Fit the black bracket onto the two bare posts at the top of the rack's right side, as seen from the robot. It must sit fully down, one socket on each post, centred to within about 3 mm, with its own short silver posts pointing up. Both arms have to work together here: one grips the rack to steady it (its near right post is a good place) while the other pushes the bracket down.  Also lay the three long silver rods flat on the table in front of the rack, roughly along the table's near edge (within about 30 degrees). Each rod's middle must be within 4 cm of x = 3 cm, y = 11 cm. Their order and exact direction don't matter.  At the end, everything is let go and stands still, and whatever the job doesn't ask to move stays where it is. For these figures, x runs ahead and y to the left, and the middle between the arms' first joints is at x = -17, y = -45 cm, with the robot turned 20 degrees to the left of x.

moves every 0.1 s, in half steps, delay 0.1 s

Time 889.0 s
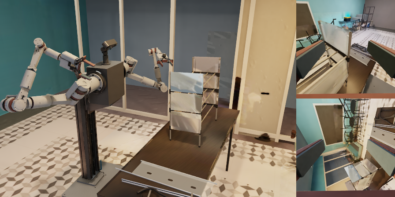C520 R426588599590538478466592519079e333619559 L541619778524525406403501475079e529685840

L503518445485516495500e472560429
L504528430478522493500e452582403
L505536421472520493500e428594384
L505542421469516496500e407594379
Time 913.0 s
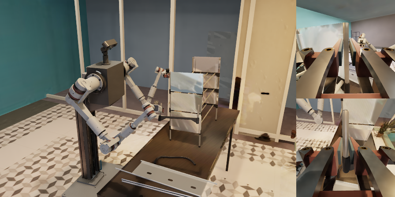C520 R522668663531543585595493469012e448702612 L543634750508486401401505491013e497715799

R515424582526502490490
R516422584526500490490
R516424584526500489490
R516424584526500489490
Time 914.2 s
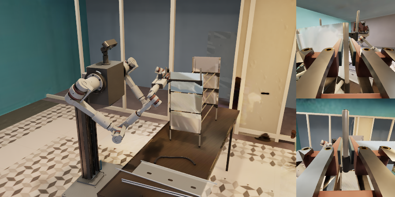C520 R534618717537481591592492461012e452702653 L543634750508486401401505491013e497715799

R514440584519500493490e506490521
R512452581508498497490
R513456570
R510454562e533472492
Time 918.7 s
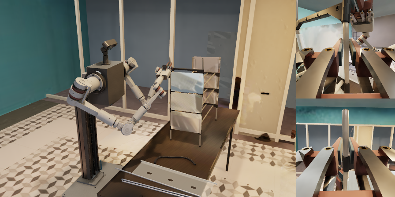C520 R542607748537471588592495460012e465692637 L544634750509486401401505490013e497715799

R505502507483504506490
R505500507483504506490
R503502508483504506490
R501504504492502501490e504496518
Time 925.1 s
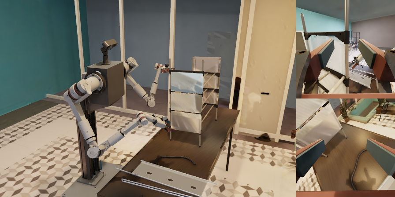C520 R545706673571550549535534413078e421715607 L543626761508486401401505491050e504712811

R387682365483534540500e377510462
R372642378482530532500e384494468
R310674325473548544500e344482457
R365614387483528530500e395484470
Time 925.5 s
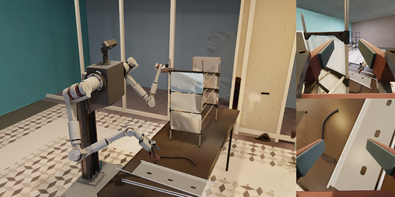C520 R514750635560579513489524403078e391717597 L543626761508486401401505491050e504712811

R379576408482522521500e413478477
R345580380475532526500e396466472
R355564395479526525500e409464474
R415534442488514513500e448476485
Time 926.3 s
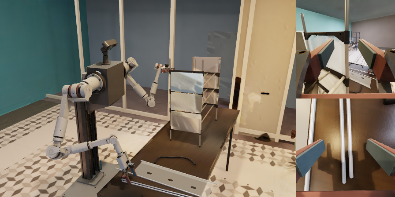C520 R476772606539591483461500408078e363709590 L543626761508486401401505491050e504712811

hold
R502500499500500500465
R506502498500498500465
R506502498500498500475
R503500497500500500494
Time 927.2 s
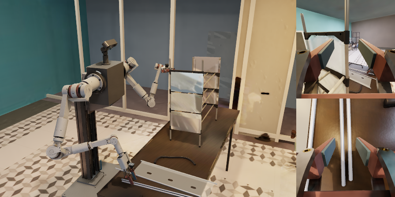C520 R477772605539591483462499407043e364709589 L543626761508486401401505491050e504712811

R503502497501498502500
R506500498
R508500497
R506500498
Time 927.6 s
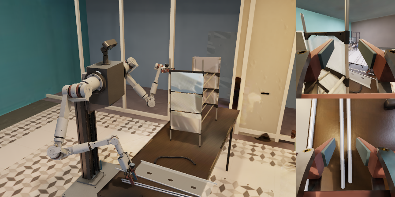C520 R478772604539591484463500407043e365709589 L543626761508486401401505491050e504712811

R504500499
R506500498e498504507
R505502496500498500500
R504502499
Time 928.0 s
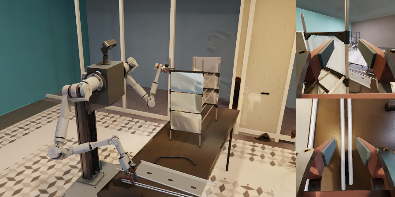C520 R479773605539591485464500407043e366710590 L543626761508486401401505491050e504712811

R503500497
R506500498
R506502498
R504500499
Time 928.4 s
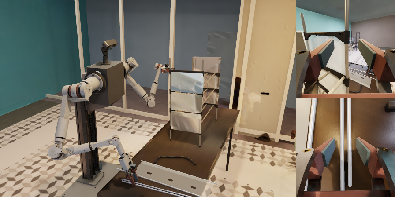C520 R480773604539591485464499407043e366710590 L543626761508486401401505491050e504712811

R502502499
R502506499
R500506500
hold
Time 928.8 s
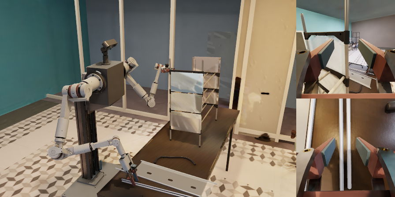C520 R481774603539591484464500407043e366710590 L543626761508486401401505491050e504712811

R500504500
R500506500
R500506500
hold
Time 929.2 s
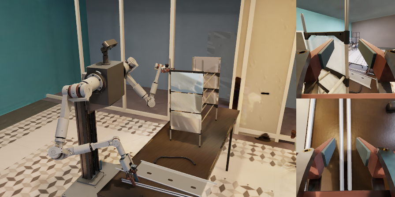C520 R481774603539591484464500407043e366710590 L543626761508486401401505491050e504712811

R500504500
R500506500
R500506500
Re495504510
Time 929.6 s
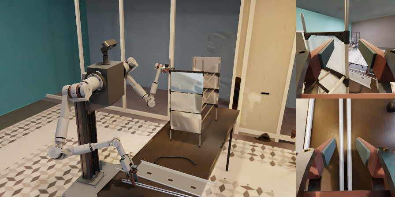C520 R481775603539591484464500407043e366710590 L543626761508486401401505491050e504712811

R500500500
hold
R499500498
R497498499
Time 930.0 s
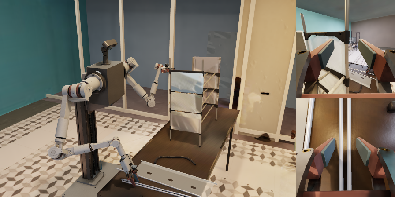C520 R481775603539591484464499407044e366711591 L543626761508486401401505491050e504712811

hold
R500498500500500500491
R500496500500500500491
R500496500500500500484
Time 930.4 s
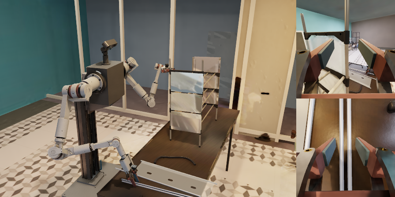C520 R481775603539591485464500407041e366711591 L543626761508486401401505491050e504712811

R500498500500500500490
R500498500500500500469
R500498500500500500474
R500500500500500500485
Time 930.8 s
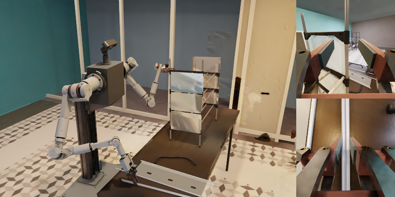C520 R481774603539591485464500407016e366711591 L543626761508486401401505491050e504712811

R500500500500500500485
R500492500499500498485
R500486500
R500472500499500496490
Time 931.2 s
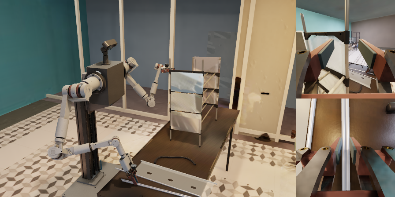C520 R481774604539591484464500407016e366711591 L543626761508486401401505491050e504712811

R502458499497500492490
R502452499497500492490
R500450500497500492490
R502470499
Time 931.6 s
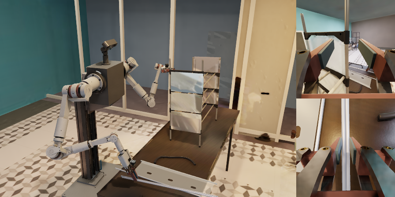C520 R481765604543588483464500407016e364709590 L543626761508486401401505491050e504712811

R501492497
hold
hold
hold
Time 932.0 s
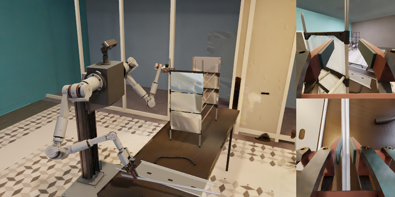C520 R481762604545588483464500407016e363709589 L543626761508486401401505491050e504712811

hold
R492500507500492500490
R486500514498484501490
R481500513498474501490
R482500515500464500490
R481502511501464502490
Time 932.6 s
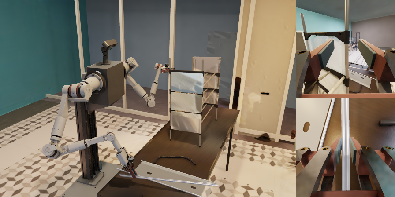C520 R479762606547587490479499402016e360704584 L543626761508486401401505491050e504712811

R480502509500464500490
R481502511498464501490
R478502510499464503490e481466473
R483500511501464502490
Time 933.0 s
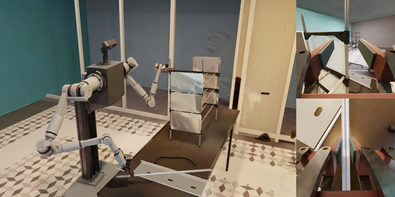C520 R474762610548588504509499400016e354695576 L543626761508486401401505491050e504712811

R483500511500466500490
R482500509498466501490
R483502511498466501490
R483500513500464500490
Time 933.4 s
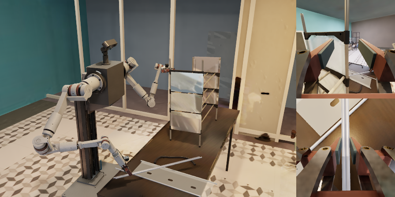C520 R470762613545588516535499406016e352689571 L543626761508486401401505491050e504712811

R481500511501464502490
R484500510500466500490
R485500512500464500490
R483500513500464500490
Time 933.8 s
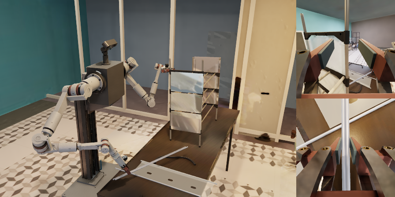C520 R467762617538588528560500420016e353685566 L543626761508486401401505491050e504712811

R485500512500466500490
R483500513498466501490
R483500513498464501490
R495486527500464500490
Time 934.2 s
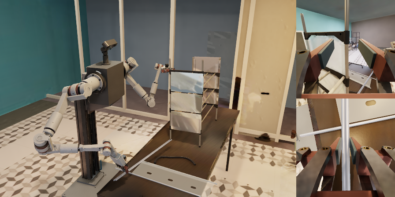C520 R463763619529588537580499440016e357685565 L543626761508486401401505491050e504712811

R507474542500466500490
R517456564502466499490
R518446579500468500490
R521440586499474498490
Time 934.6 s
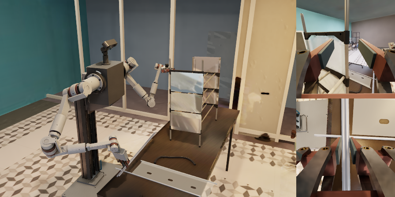C520 R463756629517589543593501462016e368690565 L543626761508486401401505491050e504712811

R524438594501480497490e589548529
R517450577501486497490e575540530
R513458564502492499490
R508476533
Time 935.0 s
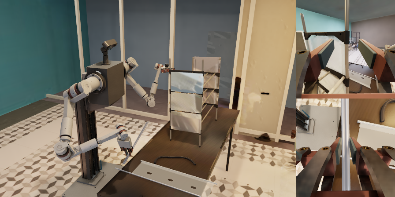C520 R466745647511589545597501475016e384698569 L543626761508486401401505491050e504712811

R503494509
hold
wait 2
R508502504e506504504
R528510519502504499490e521516516
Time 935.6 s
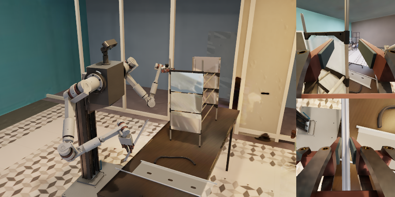C520 R468743650511588545597500476016e389700571 L543626761508486401401505491050e504712811

R554518542506508500490e542528534
R575526564509510501490e562540552
R591534586510510503490e579546569
R601538614510510503490e592548590
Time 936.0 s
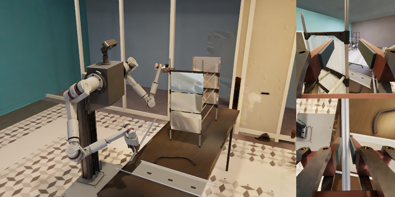C520 R480748660514587548595502469016e398706580 L543626761508486401401505491050e504712811

R604538634510510503490e598544605
R600536657508508504490e603536620
R590534669506506504490e603524631
R576528685e598514641
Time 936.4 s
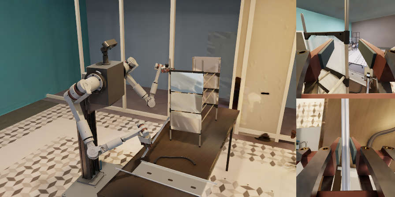C520 R502757688515584551592506462016e419714602 L543626761508486401401505491050e504712811

R561524684498500501490e589500644
R546516683496498499490e580488643
R532508676493496498490e567478637
R520498665493496498490e556472629
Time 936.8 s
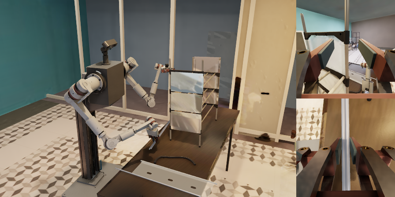C520 R515763726515586549592506461016e437714631 L543626761508486401401505491050e504712811

R510492643494496496490e541470613
R503492612493496494490e526474588
R499492585496496495490e518478566
R498494548e509486537
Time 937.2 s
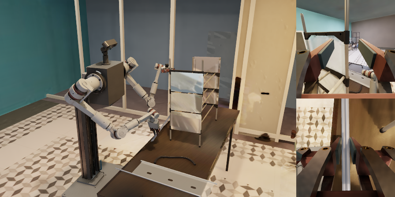C520 R517762753517587546593501463016e445709653 L543626761508486401401505491050e504712811

R499494520e504494516
R499498504
hold
hold
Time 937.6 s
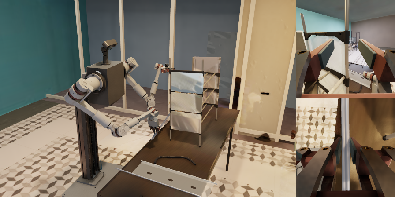C520 R517762757517588545593500464016e446707657 L543626761508486401401505491050e504712811

hold
R508506499499504498490
R514514497499506498490
R512516498500508500490
R514516497500508500490
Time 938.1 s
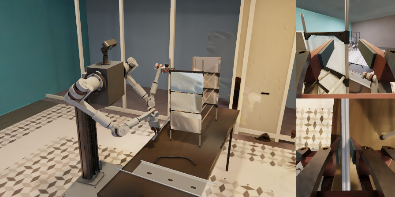C520 R519763757519587545592499462016e446707657 L543626761508486401401505491050e504712811

R514516497500508500490
R515516499500508500490
R515516499500508500490
R514516497500508500490
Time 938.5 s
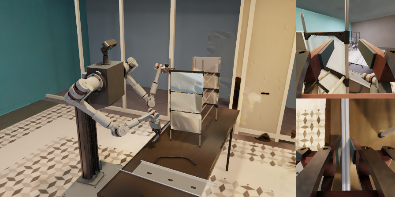C520 R523767756523587543589499455016e445708658 L543626761508486401401505491050e504712811

R514516497502508499490
R514516497502510499490
R506516498496506501490
R502516499494500502490
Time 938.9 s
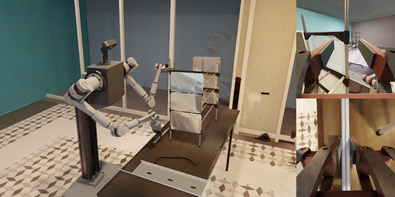C520 R526770756526587542586499449016e445708659 L543626761508486401401505491050e504712811

R501514502495498504490
R500516500495500504490
R500514500494500502490
R498514501494500502490
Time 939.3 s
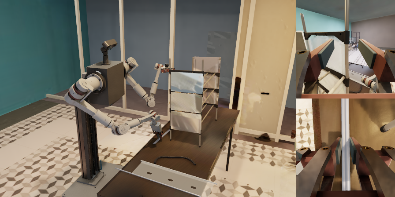C520 R526774756523589539586500449016e446706662 L543626761508486401401505491050e504712811

R500508500496500501514
R500504500498500501513
R500502500500500500511
hold
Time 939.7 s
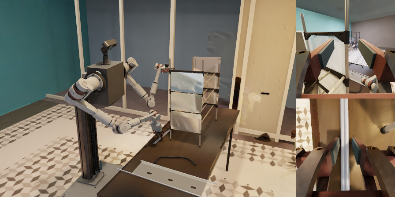C520 R526774756523590537586499449027e447705663 L543626761508486401401505491050e504712811

hold
hold
hold
hold
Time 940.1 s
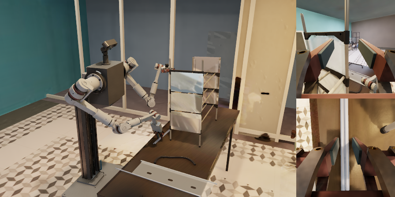C520 R526774756523590537586499449027e447705663 L543626761508486401401505491050e504712811

hold
R499494498
R500488500
R499476496
R495466491
R487448477
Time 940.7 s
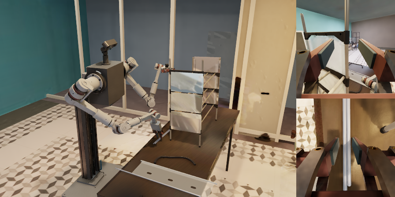C520 R525771756522590537586499450027e447705662 L543626761508486401401505491050e504712811

R481434464
R479436454
R476442451
R488466473
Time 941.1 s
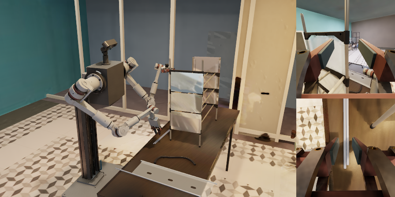C520 R520758748523590537586499450027e447707655 L543626761508486401401505491050e504712811

R500494494e508496486
Re508496493
hold
hold
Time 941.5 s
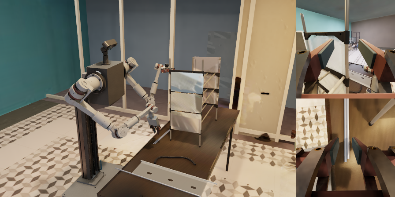C520 R519756746522590537586499450027e447708652 L543626761508486401401505491050e504712811

hold
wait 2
R498498494501504502500e495504498
R490498478504514505500e476518494
R479500454510526509500e448536487
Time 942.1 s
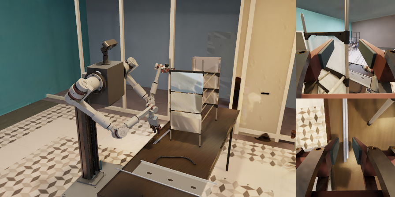C520 R519755745523590537585500447027e445709651 L543626761508486401401505491050e504712811

R467506427511538513500e420550480
R459512394512552515500e396556478
R447520362511562517500e372556477
R432530325505572519500e356552474
